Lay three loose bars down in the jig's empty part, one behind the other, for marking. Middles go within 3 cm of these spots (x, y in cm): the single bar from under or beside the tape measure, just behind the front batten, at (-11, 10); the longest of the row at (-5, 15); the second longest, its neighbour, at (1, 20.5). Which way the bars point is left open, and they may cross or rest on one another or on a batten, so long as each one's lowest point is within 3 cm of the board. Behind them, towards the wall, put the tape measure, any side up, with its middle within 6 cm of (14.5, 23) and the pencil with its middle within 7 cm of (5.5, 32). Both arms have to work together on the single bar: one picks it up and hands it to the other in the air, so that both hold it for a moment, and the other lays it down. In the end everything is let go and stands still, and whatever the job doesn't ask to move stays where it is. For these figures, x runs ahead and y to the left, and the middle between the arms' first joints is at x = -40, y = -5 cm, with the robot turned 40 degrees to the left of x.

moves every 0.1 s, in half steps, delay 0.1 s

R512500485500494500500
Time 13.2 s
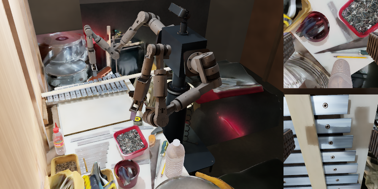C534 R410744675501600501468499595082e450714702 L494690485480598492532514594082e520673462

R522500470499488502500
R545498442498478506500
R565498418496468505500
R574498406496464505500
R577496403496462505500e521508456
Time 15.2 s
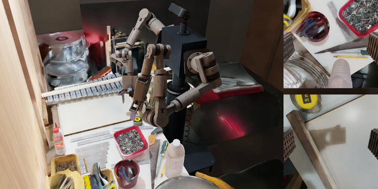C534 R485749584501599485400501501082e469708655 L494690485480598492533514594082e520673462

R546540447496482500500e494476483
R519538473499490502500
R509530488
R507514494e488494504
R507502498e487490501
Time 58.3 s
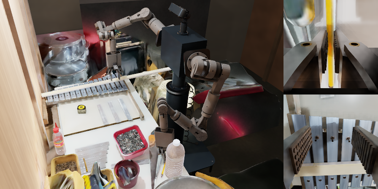C534 R453737646501600501406502466049e428678709 L535773490510599487595486471007e580738509

L497484503500502496494
L490464505498504493494
L486448508496506492494e434490477
L483458506497506497494e446490480
L487470501497504497494
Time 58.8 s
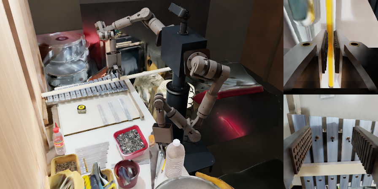C534 R453737646501600501406502466049e428678709 L534765492517598485593479468007e571737507

L492484504
L495496502
hold
hold
L493496502502510501494
L486492503502518501494
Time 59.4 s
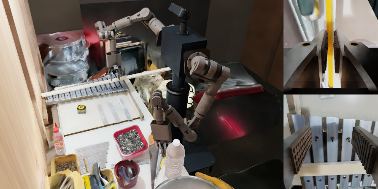C534 R453737646501600501406502466049e428678709 L533762492517597484591478466007e565736506

L471478508504526501494
L457464512507534503494
L439458520508524507494
L429458529507512509494
L421462539507506511494
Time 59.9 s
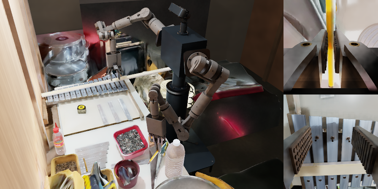C534 R453737646501600501406502466049e428678709 L522754496511598486582483445007e554732505

Re499500502 L452480525504502508494e460486511
L452480527504502506494e460484509
L425480547506500507494
L407484561505498510494
L404494569503496510494
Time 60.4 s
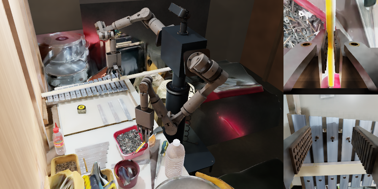C534 R453737646501600501406502466049e428678709 L504748506503600491582492443007e539727511

L402500572504494508494
L404500573502494507494e456472515
L402500572502496507494e456468505
L405502567502496507494
L403502571502494507494
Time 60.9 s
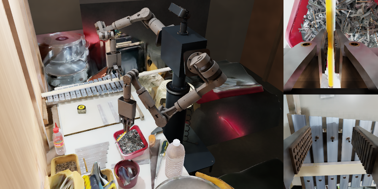C534 R453737646501600501406502466049e428678709 L477748526496600494585500448007e527720518

L404508573502498507494
L404510573504498508494e457460501
L407518572505500508494e460460493
L408524564503502510494
L410526569503500510494
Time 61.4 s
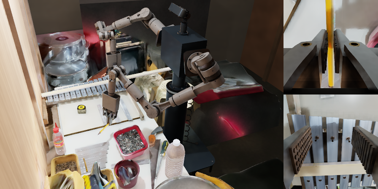C534 R453737646501600501406502466049e428678709 L450752546488599498586510450007e516710523

L409526573505500510494e463456518
L409526573505502510494e460448515
L412526565503502510494
L423536557504500508494
L438544552504502506494
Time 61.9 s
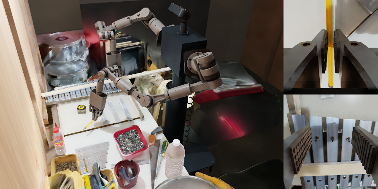C534 R453737646501600501406502466049e428678709 L425761565478598502585520451007e507699531

L463542531e482464515
L481534510
L492522499
L499510497
L500504500499500502518
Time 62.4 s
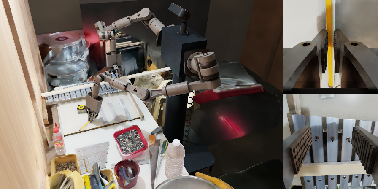C534 R453737646501600501406502466049e428678709 L417770571476597504584522450007e503692536

L500498500499500502518
L500498500500500500516e494492487
L500500500500500500505e494492487
L500500496
hold
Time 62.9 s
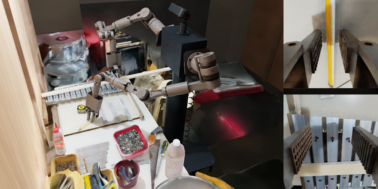C534 R453737646501600501406502466049e428678709 L417769572475597504583523449022e503691534

hold
hold
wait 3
L505484498
L508468496
L526440486501498498510
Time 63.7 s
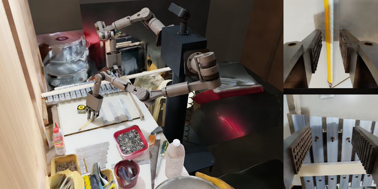C534 R453737646501600501406502466049e428678709 L418767572475597504583523449022e503691532

L545418476501496496510
L563424457500494496513e499498418
L582436441498492493508e505502412
L587442428497494490511
L589442433499492491508
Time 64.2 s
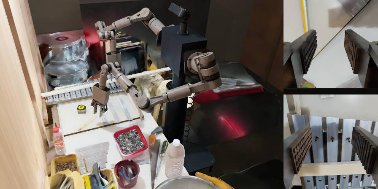C534 R453737646501600501406502466049e428678709 L435748561481598501587518454036e503692515

L566456450500494494509
L542472469500496496505
L521488484
L503498497
hold
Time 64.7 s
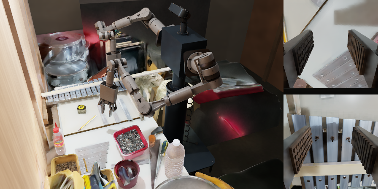C534 R453737646501600501406502466049e428678709 L448740551486599500590513458043e505693506

hold
hold
hold
hold
hold
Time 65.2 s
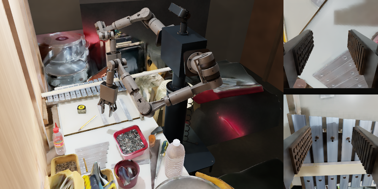C534 R453737646501600501406502466049e428678709 L448740551486599500590513458043e505693506

hold
hold
hold
hold
hold
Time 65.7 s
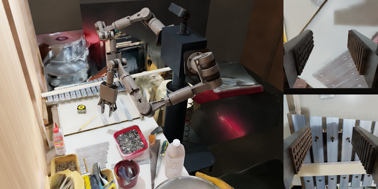C534 R453737646501600501406502466049e428678709 L448740551486599500590513458043e505693506

hold
hold
hold
hold
hold
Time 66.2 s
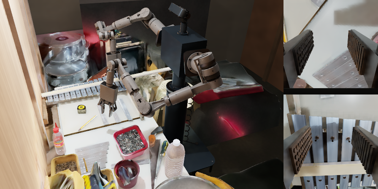C534 R453737646501600501406502466049e428678709 L448740551486599500590513458043e505693506

done
